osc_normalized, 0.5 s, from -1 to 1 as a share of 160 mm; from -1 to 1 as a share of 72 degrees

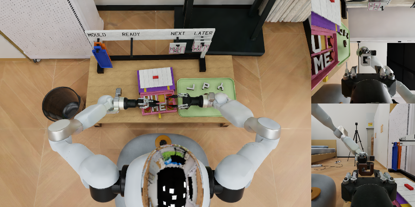R 418 -36 379, 0 100 1, 100 0 0, 48. L 404 29 379, 0 -100 1, 0 1 100, 57. Camera 32 32 1584, 29 1 -96, 0 -100 -1

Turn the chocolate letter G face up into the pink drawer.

[-0.003, -0.003, 0.004, -0.002, -0.001, 0.001, 0.27, 0.001, -0.004, 0.008, -0.003, -0.002, 0.002, -0.12]
